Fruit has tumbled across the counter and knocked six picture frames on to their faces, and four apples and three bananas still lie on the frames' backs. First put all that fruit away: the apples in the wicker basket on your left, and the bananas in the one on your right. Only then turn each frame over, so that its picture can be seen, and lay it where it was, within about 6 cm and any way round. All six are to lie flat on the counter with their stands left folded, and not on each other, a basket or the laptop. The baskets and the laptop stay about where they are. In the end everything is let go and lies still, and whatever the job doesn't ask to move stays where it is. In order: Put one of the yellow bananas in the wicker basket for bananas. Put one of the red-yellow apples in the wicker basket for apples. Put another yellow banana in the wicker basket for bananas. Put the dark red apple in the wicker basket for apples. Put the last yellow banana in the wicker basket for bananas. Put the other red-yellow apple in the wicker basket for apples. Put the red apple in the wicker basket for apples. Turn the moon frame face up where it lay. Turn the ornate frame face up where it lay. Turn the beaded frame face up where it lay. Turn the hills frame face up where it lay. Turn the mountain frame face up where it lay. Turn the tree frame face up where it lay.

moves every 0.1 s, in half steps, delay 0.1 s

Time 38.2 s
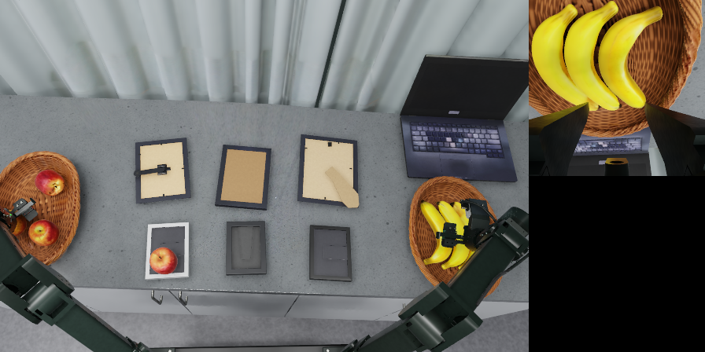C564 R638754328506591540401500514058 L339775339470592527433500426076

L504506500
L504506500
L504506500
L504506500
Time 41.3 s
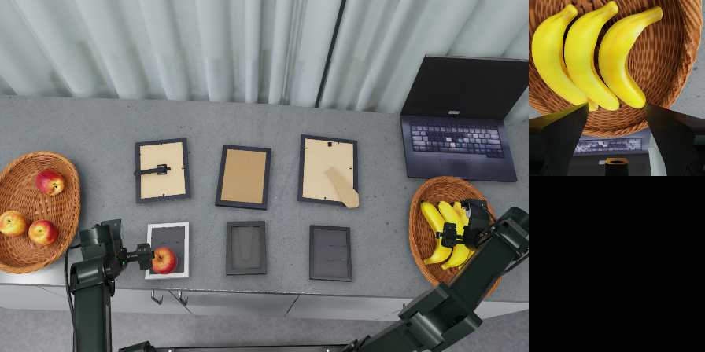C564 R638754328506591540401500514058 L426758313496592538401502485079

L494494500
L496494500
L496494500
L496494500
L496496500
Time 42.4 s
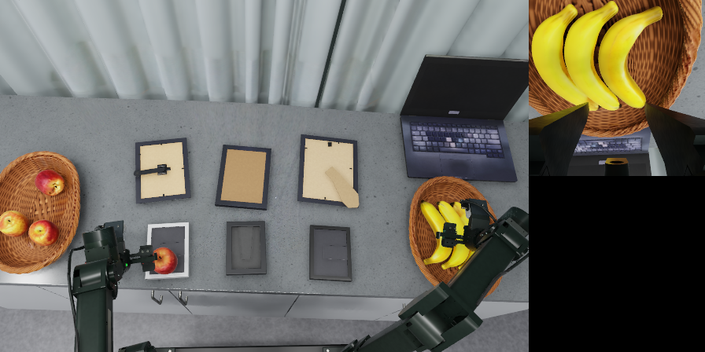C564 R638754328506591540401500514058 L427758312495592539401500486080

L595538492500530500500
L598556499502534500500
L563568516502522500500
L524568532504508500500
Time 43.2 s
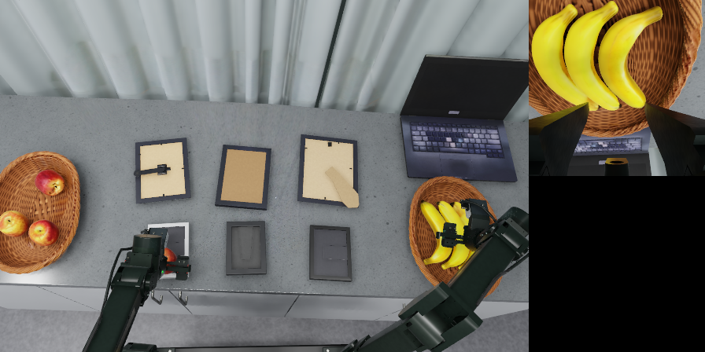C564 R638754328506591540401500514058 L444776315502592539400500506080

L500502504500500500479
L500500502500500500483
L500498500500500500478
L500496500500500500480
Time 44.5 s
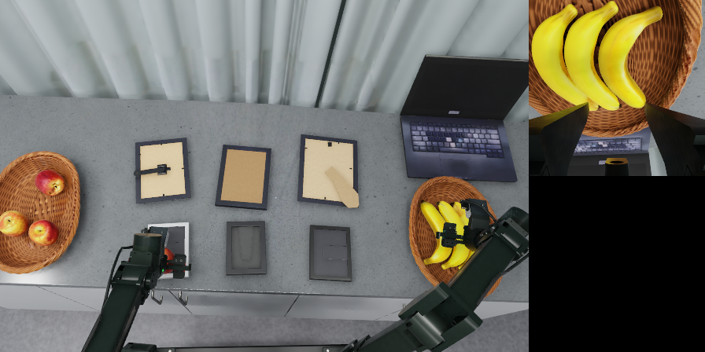C564 R638754328506591540401500514058 L444776316502592540400500506067

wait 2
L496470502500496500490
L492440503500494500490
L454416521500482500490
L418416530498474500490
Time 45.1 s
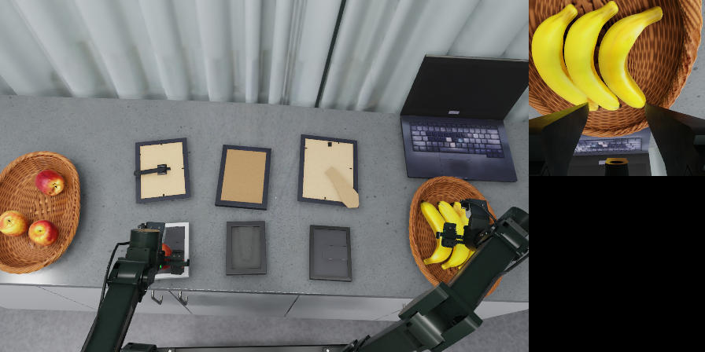C564 R638754328506591540401500514058 L442765318501591541400500502067

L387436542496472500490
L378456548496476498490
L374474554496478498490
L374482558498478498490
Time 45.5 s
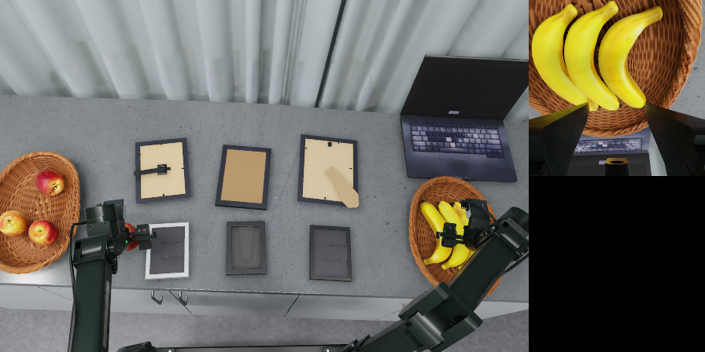C564 R638754328506591540401500514058 L417754328491591539402499480067

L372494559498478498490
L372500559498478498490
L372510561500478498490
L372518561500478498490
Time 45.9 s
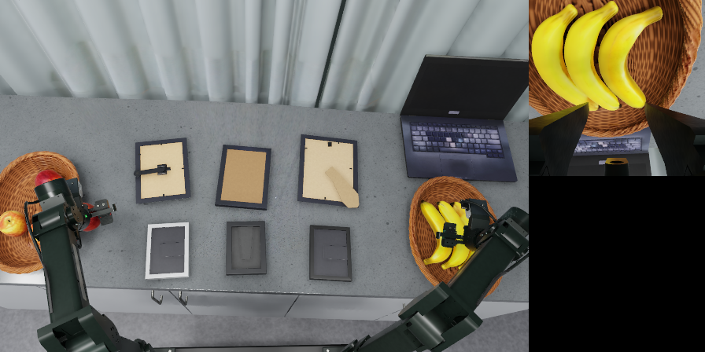C564 R638754328506591540401500514058 L391753340485592537407499464067

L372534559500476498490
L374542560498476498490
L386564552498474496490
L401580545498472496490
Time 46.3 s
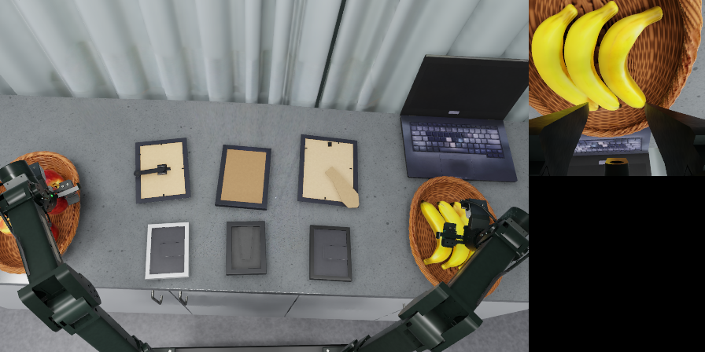C564 R638754328506591540401500514058 L367760352480591535413500450067

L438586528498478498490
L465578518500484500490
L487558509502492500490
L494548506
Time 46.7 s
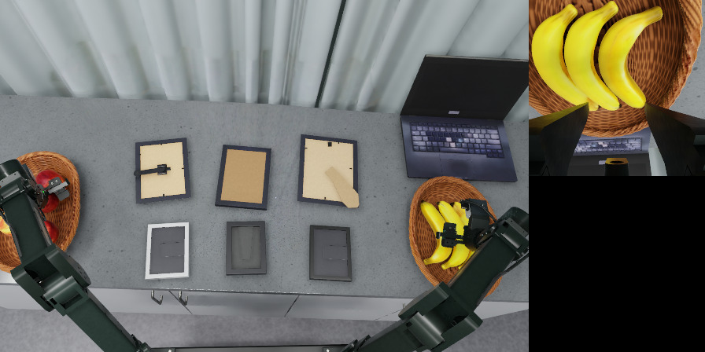C564 R638754328506591540401500514058 L358772356476592532419500441067

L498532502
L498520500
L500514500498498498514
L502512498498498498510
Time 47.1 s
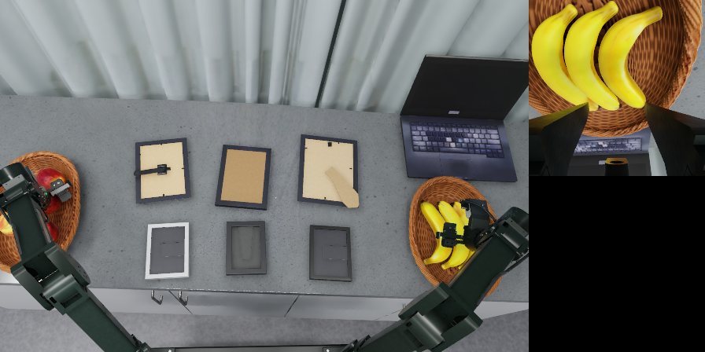C564 R638754328506591540401500514058 L358775356476591533420500441068

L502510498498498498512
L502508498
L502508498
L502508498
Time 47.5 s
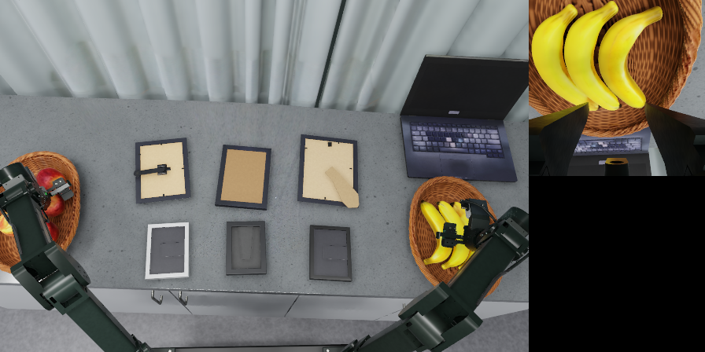C564 R638754328506591540401500514058 L358775356476592532420500440080

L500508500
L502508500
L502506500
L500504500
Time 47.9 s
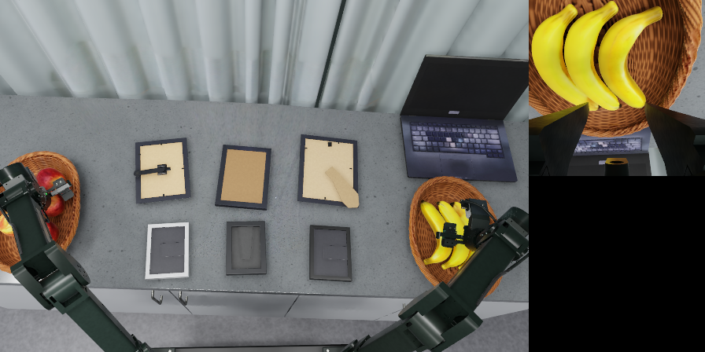C564 R638754328506591540401500514058 L358775356476592532420500440080

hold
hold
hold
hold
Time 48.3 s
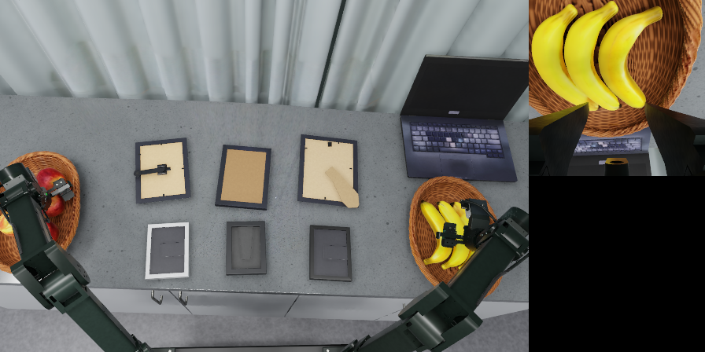C564 R638754328506591540401500514058 L358776356477592531420500440080

R456502501498492502494 L509468489
R412506502498482506494 L517436479
R365508503497474508489 L549414463501512488477
R348508502499470510492 L577414453502524474477
R337508505499470512489 L614450448501534462466
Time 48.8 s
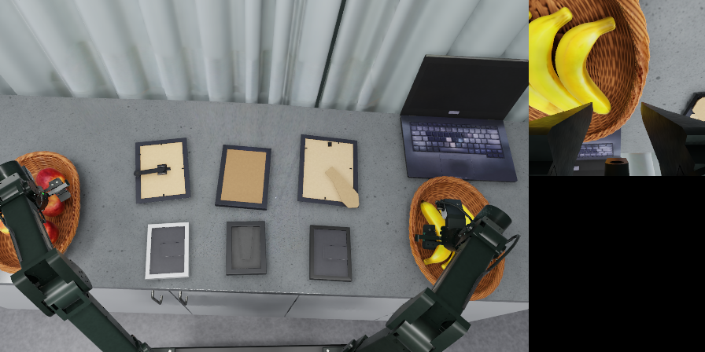C564 R616756328496592538400496499046 L365763350483593532417505444059

R339506505499470514492 L636482445501538458479
R339508503499472514490 L648504446501540458472
R338508501499472514493 L648508452503538460482
R337506503499472514491 L645508454503536460476
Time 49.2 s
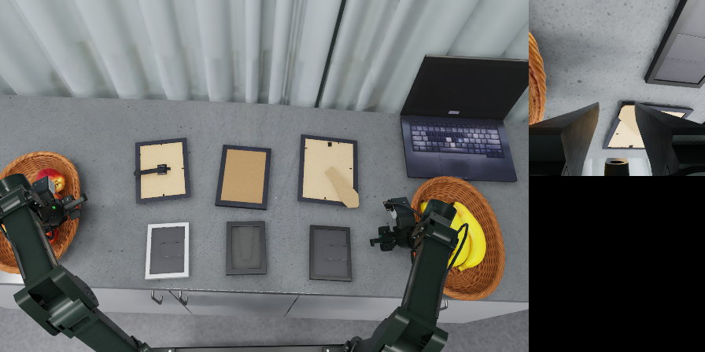C564 R584758329480592534403488478034 L390762340515594532411527462022

R339504505499472514493 L645512454503536460485
R339506503499472514491 L644520452505538458485
R339506503497470514494 L641524453505540456494
R339506503497470514491 L604538467505534462500
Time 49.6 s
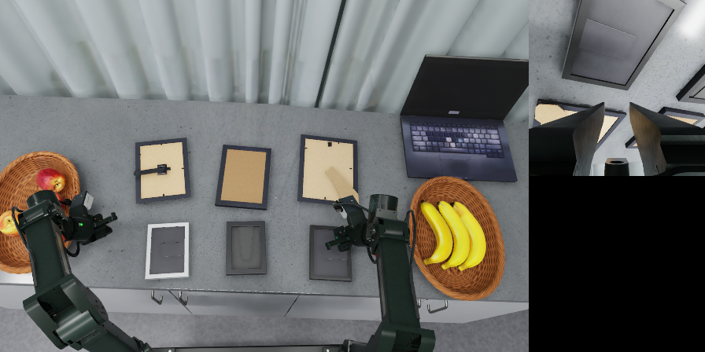C564 R553760329466590527412479458023 L416767330544586525415549481000

R339506505499470514493 L570546479506528468500
R339504505499470514490 L533532490505516482500
R339504507499470516493 L514508497507508490500
R337506505499468516493 L506492502506502494500
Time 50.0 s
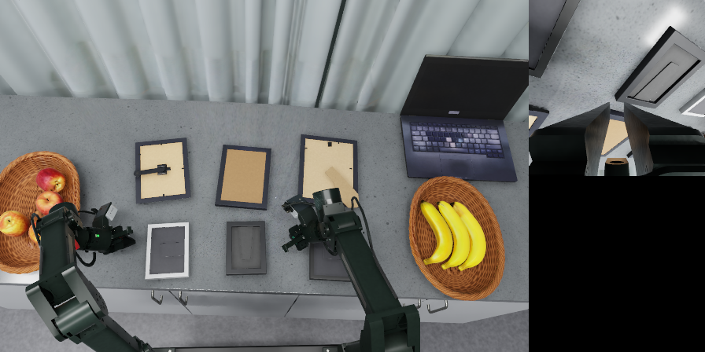C564 R523762330454587516425471441011 L424773328557580520420559492000

R337506505499466516500 L506492500504502496500
R337506505499464516492 L506494500
R339508505497462518495 L506494500
R340514501497456520500 L506494500
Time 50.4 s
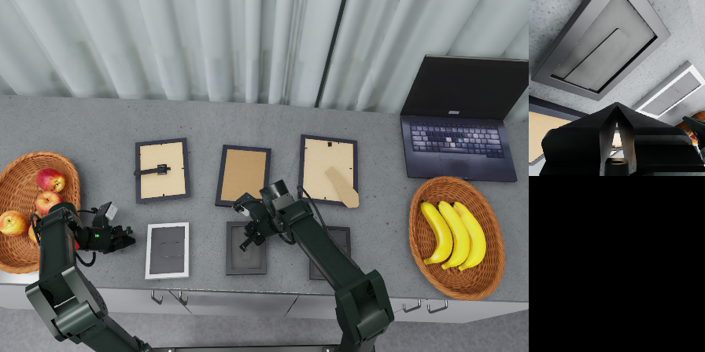C564 R491764331443582502445463425000 L424773328557579521420560493000

R340518499497452520500 L504496498
R378534496497452518500 L504498498
R416550492497454518500
R464538494497472510500
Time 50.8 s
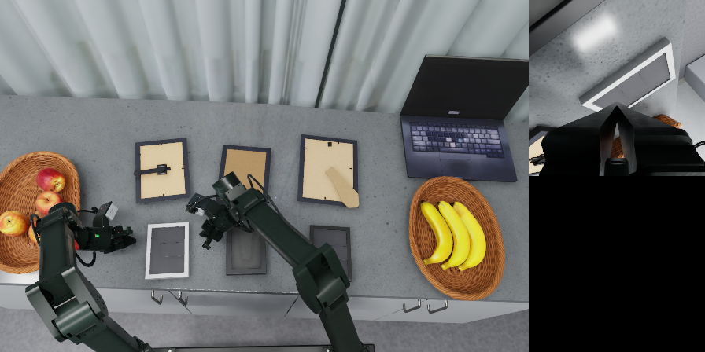C564 R466771330436575481474456414000 L425772328558579521420560493000

R490514497500488504500
R498494502
R500496502
hold
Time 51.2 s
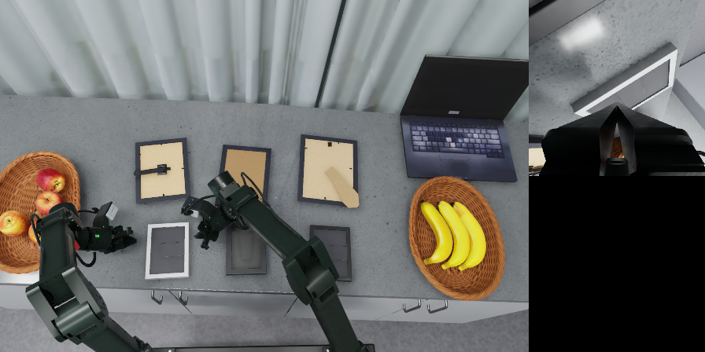C564 R465772331436574479478456413000 L425772328558579521421560493000

hold
hold
hold
R496528500 L502528502500498498500
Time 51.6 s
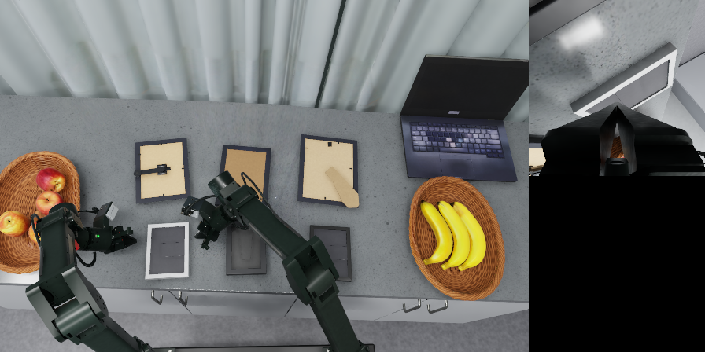C564 R465772331436573478478455413000 L425772328558579521421560493000

R490556501 L504558504
R488562501 L506564504
R488550499 L506550504
R490530503 L504534504
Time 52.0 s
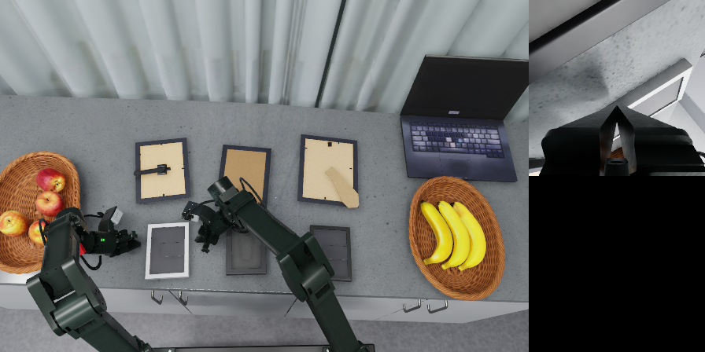C564 R464782330436573477479455413000 L426782328559578521421561493000

R492526503 L502528502
R496518502 L500518500
R498512502 L500508500
R500512500 L498508498
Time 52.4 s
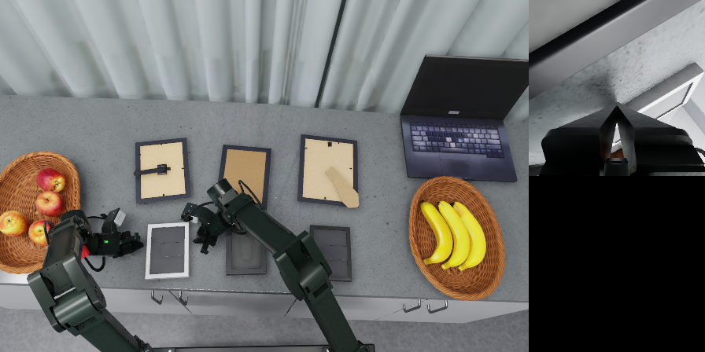C564 R463784331435572478480455413000 L427784328559578522421562494000

R502512500 L498508498
R502512500 L498508498
R502512500 L498508498
R502512500 L498508498
R502510500 L496508498
R504508498 L496506498
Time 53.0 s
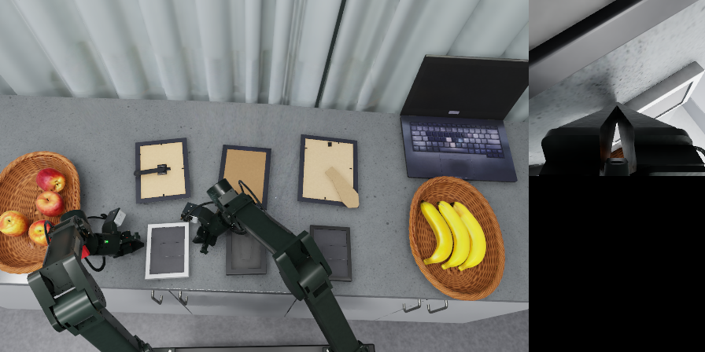C564 R463784331434572478480455413000 L427784328560577523422563493000

R504506500 L494504498
R498508500 L502506498
R490508497 L510510499
R474502494500498504500 L530500496496500494500
